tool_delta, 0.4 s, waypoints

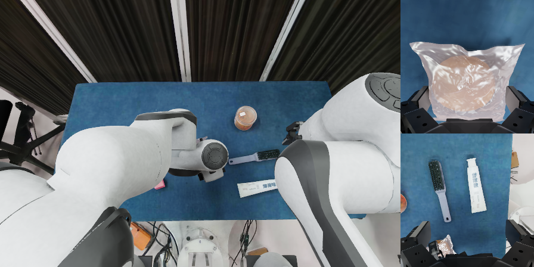R 234 549 133, 0 100 -2, 1 -2 -100, 85. L 0 828 229, -11 95 29, -94 -1 -34, 85. Camera 857, 0 94 35, 100 0 0

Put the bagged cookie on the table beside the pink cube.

L502498512500500500500
